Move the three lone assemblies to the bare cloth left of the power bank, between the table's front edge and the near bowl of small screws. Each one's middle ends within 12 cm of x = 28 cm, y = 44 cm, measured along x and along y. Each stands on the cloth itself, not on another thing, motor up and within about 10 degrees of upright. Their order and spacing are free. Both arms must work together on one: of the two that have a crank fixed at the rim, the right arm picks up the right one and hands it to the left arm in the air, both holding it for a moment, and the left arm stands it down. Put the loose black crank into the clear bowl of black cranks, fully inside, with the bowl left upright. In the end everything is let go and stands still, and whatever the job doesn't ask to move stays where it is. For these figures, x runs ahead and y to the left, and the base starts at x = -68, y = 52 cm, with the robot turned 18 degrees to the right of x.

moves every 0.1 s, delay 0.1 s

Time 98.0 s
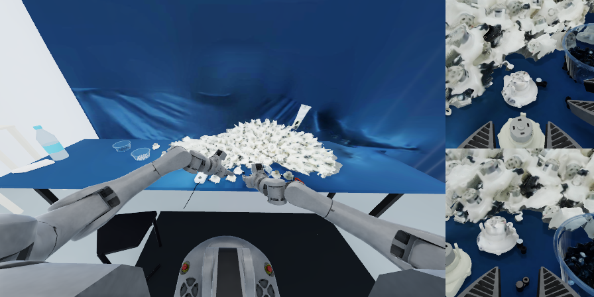C531 R540644405490555583599497514037e603589267 L511634402550566556575499433049e407566303 E500530

hold
hold
hold
R500505502 L504511505500501499500
R499510504 L508522509
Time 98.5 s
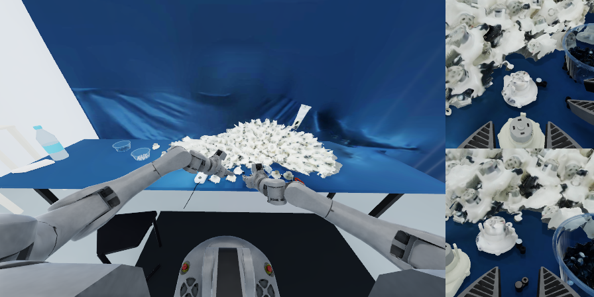C531 R540645405490555583599497514037e603590267 L511635403551566555574499433049e408566303 E500530

R500512505 L507521509
R500512507 L507513508
R501508506 L505508505
R500505505 L503505503
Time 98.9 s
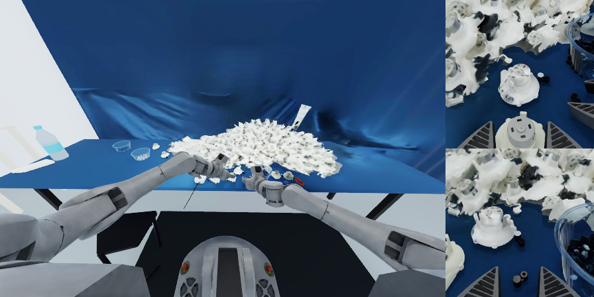C531 R540650406490555583599497514037e601591267 L514642405551566555574499433049e411568304 E500530

R500501503501500500463 L501503502500500500460
R499499502501500500463 L500501501500500500460
R499499501500500500482 L500499500500500500470
R500500500500500500493 L500499500500500500473
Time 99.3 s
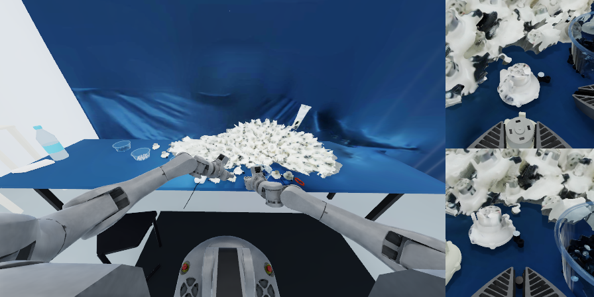C531 R540651407490555583599497514008e600591267 L514644406551566555574499433028e412568305 E500530

R500499500500500500493 L500500500500500500473
R500499500500500500493 L500500500500500500473
R500497500 L500496500
R500494500 L500493500
R496477499 L500479500
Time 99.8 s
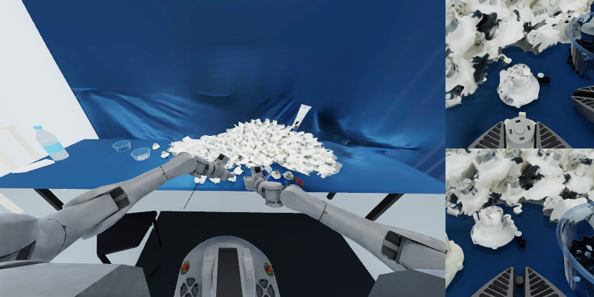C531 R540650407490555583599497514008e600591268 L514643406551566555574499433028e412568305 E500530

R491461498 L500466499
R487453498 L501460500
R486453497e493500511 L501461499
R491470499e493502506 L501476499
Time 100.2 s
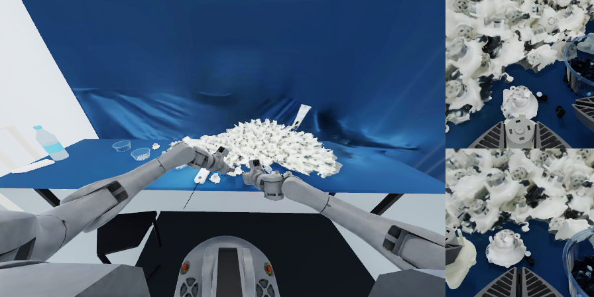C531 R537639406490555583599497514002e601590270 L514632407551566555574499433028e411565306 E500530

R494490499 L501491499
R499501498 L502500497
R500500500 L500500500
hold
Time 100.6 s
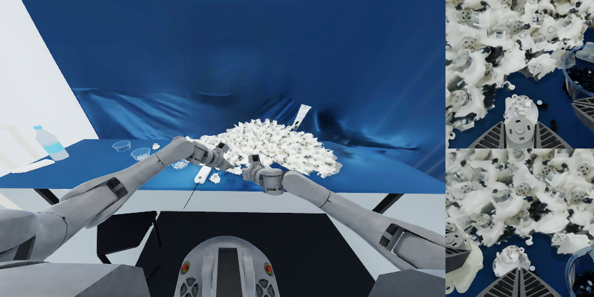C531 R535632406490555583599497514000e599590272 L514626407551566556574499433028e410563307 E500530

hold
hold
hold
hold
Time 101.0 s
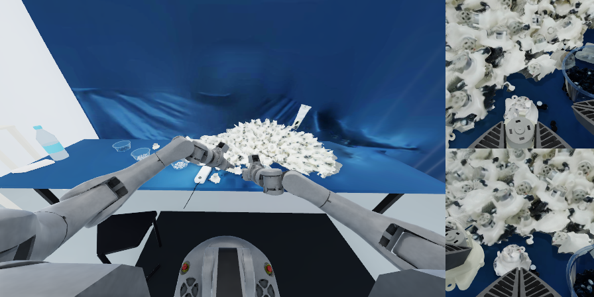C531 R534632406490555583599497514000e599590272 L514626407551566555574499433028e410563307 E500530

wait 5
L496500501501499500490e499503497
L482501506500496499490e495507491
L463503512500492498490e490512483
L442509514500488498490e485515475
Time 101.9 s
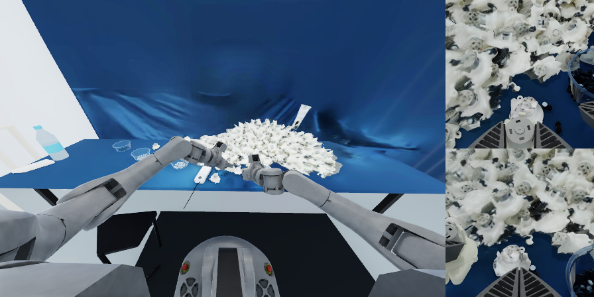C531 R535632406490555583599497514000e599590272 L512625408551565556575498434028e410564306 E500530

L425515512499486499490e481517468
L411518509498484500490e480517464
L403522502498483501490e480516460
L399524495498484502490e480514458
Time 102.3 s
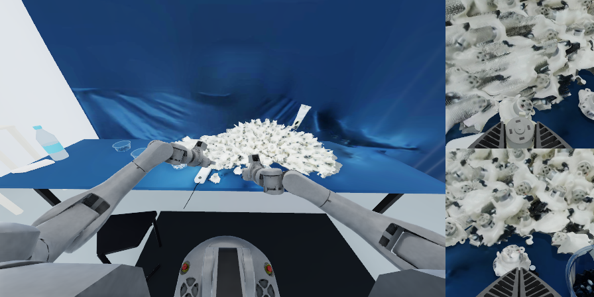C531 R535632406490555583599497514000e599590272 L479627417539563567588495453028e401570293 E500530

L403523489498485503490e482510460
L413520486498487503490e485506465
L432515486498490504490e489504473
L458511489498494503490e494502484
